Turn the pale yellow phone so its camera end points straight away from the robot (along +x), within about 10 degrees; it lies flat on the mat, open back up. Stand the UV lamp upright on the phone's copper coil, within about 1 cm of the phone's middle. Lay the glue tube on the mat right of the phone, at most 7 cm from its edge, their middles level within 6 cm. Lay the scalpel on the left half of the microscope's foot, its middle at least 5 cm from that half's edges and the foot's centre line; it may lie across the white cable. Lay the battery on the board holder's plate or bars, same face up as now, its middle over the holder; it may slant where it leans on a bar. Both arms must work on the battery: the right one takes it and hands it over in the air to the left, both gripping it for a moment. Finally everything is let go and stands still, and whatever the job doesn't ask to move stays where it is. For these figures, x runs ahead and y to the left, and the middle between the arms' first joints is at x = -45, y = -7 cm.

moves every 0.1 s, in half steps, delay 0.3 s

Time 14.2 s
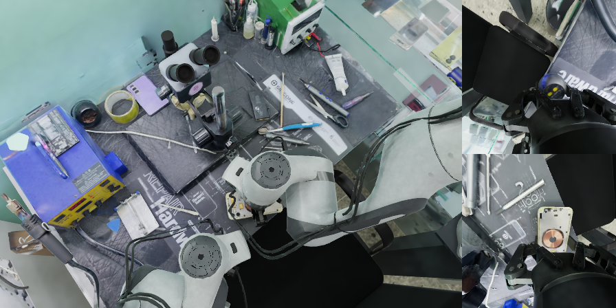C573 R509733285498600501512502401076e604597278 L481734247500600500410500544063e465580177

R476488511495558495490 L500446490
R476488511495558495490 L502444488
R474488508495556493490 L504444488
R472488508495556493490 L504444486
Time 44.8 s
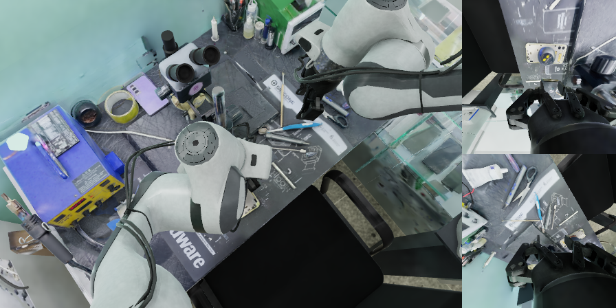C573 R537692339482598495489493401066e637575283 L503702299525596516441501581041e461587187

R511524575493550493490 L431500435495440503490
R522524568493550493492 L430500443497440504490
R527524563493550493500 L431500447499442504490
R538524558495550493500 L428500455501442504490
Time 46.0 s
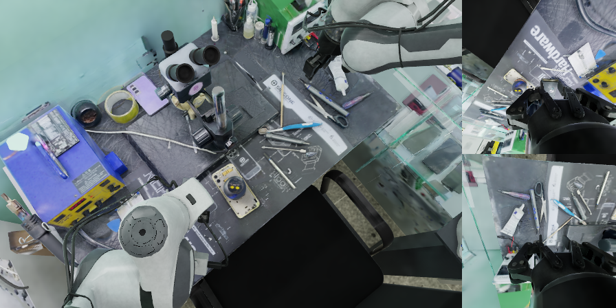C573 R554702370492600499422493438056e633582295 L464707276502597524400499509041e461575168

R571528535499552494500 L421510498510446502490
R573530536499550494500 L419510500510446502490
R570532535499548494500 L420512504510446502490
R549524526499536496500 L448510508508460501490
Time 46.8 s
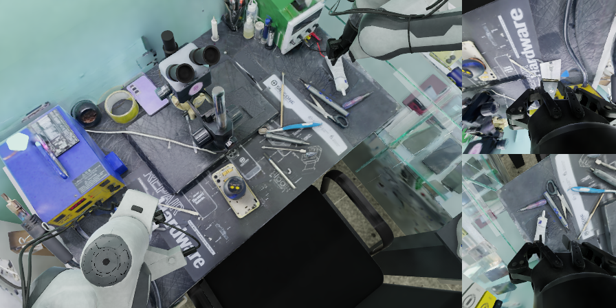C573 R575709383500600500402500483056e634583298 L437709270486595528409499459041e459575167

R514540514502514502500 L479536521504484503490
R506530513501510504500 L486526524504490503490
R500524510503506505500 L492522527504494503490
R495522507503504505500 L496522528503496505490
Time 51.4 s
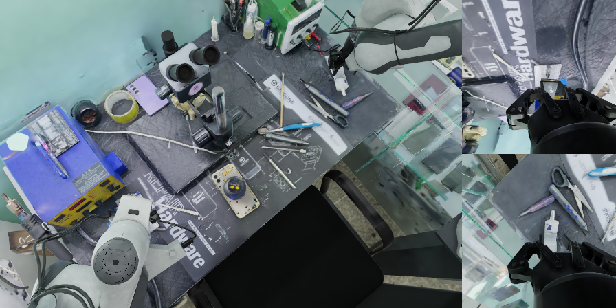C573 R581727384500600499400500496056e630589304 L432724271482594528416500446041e460582180

R490528511 L492524515
R490526511 L491524517
R490526511 L491526517
R490528511 L491528517
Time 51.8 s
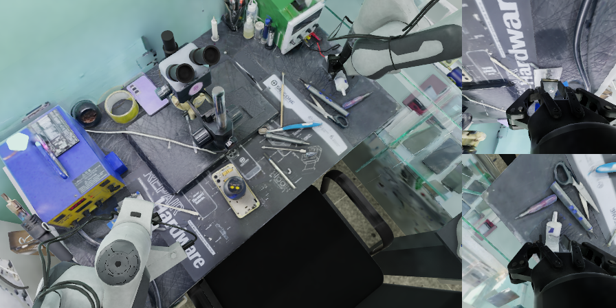C573 R582731384500600499400500496056e629591306 L432727270482594528415500447041e460583182

R490528513 L493528517
R490526513 L493526517
R490522513 L493522517
R490518513 L493518519
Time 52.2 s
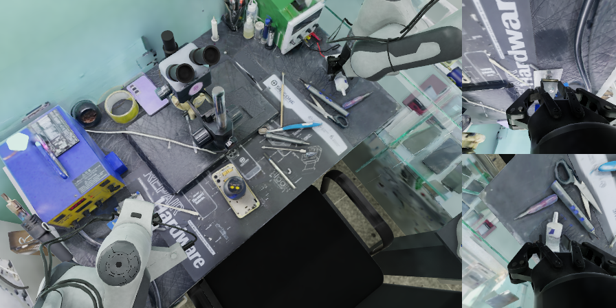C573 R582733383500600499400500496056e628592307 L432728270482594528415500447041e460584183

R490516513 L493516519
R490514513 L493514517
R490512513500498500460 L494514515500496500521
R492510511500498500460 L497512510500496500521
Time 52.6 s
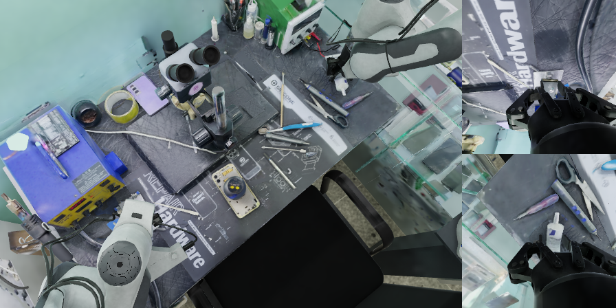C573 R582734383500600499400500496056e628593307 L432730270482594528415500447041e460585184

R495506507500500500460 L497510508500498500521
R499504504500500498460 L498508502500498500515
R499504504500500498461 L500502500500500500506
R499504504500500498461 L500496498
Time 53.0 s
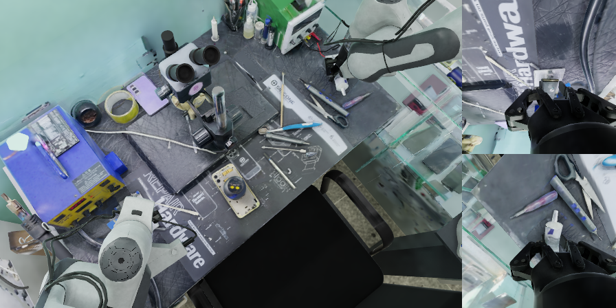C573 R581735385500600499400500495042e627594308 L431731272481594529416500445051e461586186

R499504504500500498461 L501494496
R499504504 L501492496
R499504504 L501494496
R499504504 L501494496
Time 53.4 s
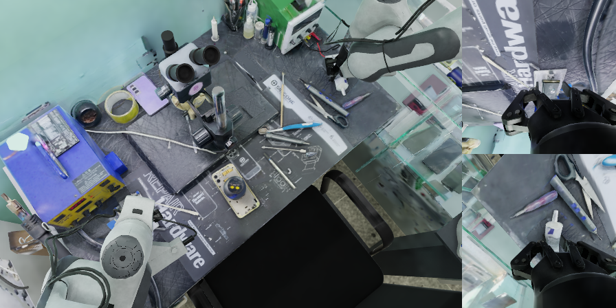C573 R581735385500600499400500495040e628594308 L431732272481594528416499445062e461587187

R499504504 L503494496
R499504504 L503494496
R499504504 L503494496
R499504504 L501494494
R499504504 L501496494
R499504504 L501498492
R499504504 L501500494
R499504504 L501500496
R499504504
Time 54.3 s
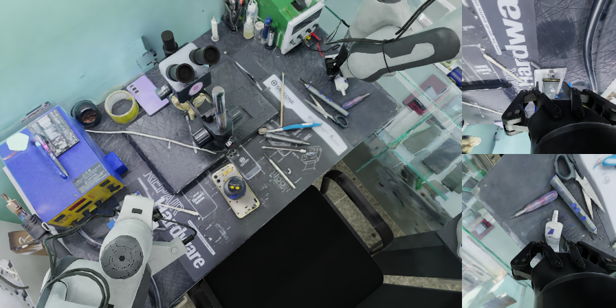C573 R581735385500600499400500495040e628594308 L431731273481594529416500445062e461587187

R499504504
R499504504
R499504504 L501484494
R499502504 L506468489
R499500504 L519442485
R499498504 L530422478496500499500
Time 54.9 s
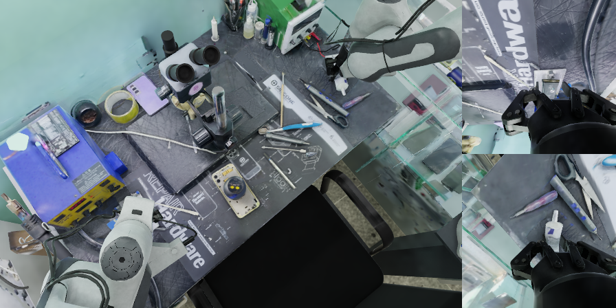C573 R581735385500600499400500495040e628594308 L431731272481594529416500445062e461586186

R499496504 L540410476
R499492504 L557422484492498497500
R499490504 L572438495493496495500
R500486502 L584456505491494495500
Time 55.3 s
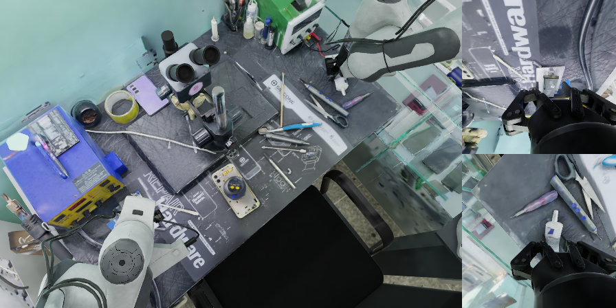C573 R581735385500600499400500495040e628594308 L434724271481594529416500446062e462583181

R502486498 L568474506493494495500
R505482497 L570484517492494497500
R505478495 L571486525492492497500
R505474495 L580486534490492497500
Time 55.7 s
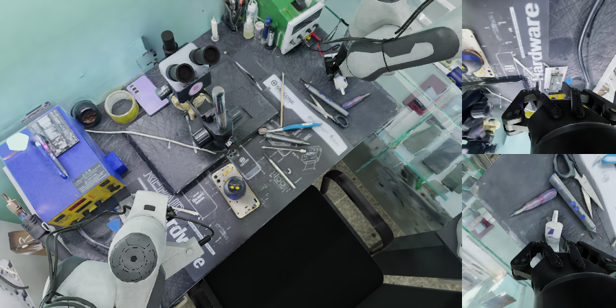C573 R580735385499600500400499495040e627594309 L444715271484595527416501446062e464577172

R507474493 L566486532492492497500
R507470491 L567486537492490497500
R510466489 L569488537492490497500
R510460487 L579488540492490497500
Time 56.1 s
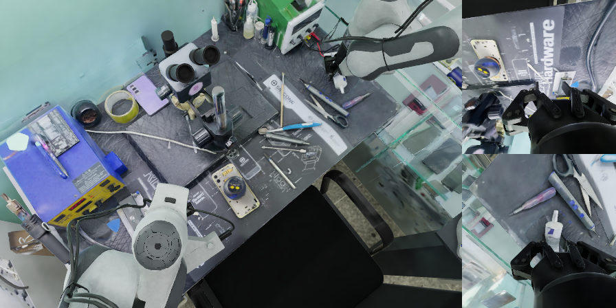C573 R579735386499600500400499495040e627594309 L456712272486596524416501446062e466576171

R510460487 L565494538494490497500
R512458486 L569498541492490497500
R513454484 L570502543492490497500
R515452484 L580502547490490497500
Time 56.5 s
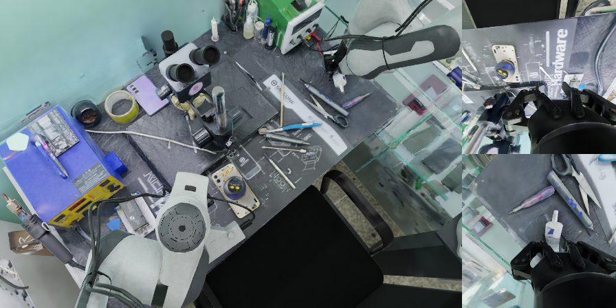C573 R579733387499600501400499495040e628594308 L467709275488597521416501445062e468577171

R515456484 L566504543492490499500
R515456484 L570508545492490499492
R517456482 L574510546492490499492
R517454482 L584512549490490497494
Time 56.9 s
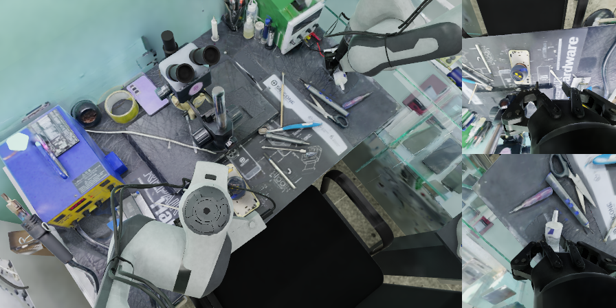C573 R579730387498600501400498495040e628592307 L478707278491598518417502444062e471577172

R517458482 L568512545492490499500
R519458483 L570516547492490499500
R519458483 L573518550492490499500
R519458483 L583520551490490497500
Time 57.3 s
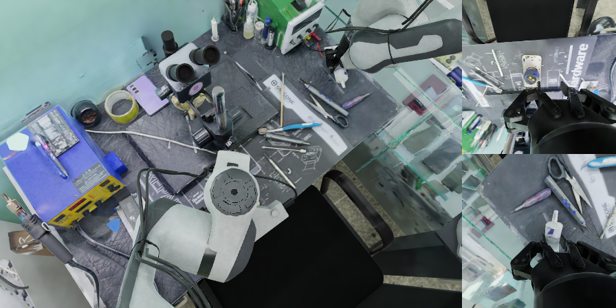C573 R578727387498600501400498495040e629591306 L490706282493599514417502444054e474580175

R521462483497500493490 L568520547492490499500
R521462483497500493490 L572524547492490499500
R521462483499500494490 L574528548492490499500
R521462483 L583530551490488497500
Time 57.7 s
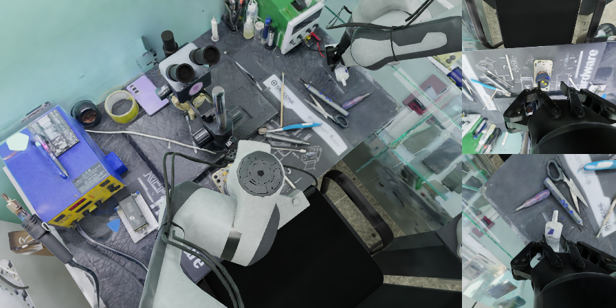C573 R578725387498600500400498495040e630590305 L501706285495599511418502443054e478583179

R521464483499500494490 L568528547492490497500
R523466481497500493490 L571532549492490499500
R523466481497500493490 L573534550492490499500
R523466481497500493490 L583534551490488498500
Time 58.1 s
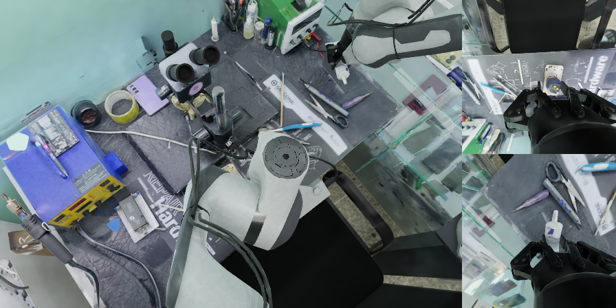C573 R578723387497600501400497495040e631589305 L513707289497600508418502442054e481587184

R523468481497500493490 L570532547492488499500
R523470483499500494490 L560544546492488499500
R523470483499500494490 L548554544494490499500
R523472483499500494490 L540558541494490499500
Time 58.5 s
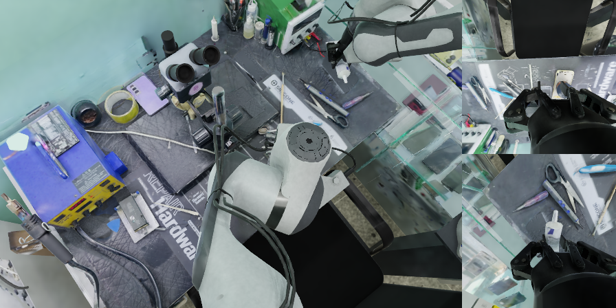C573 R578721387497600500400497495040e631588304 L524709292498600504419501441054e485593189

R525472482497500493490 L535556538494490499500
R525474482497500493490 L531550533496490499500
R525474482497500493490 L522540530496490499500
R525476484499500494490 L512536526498490502500
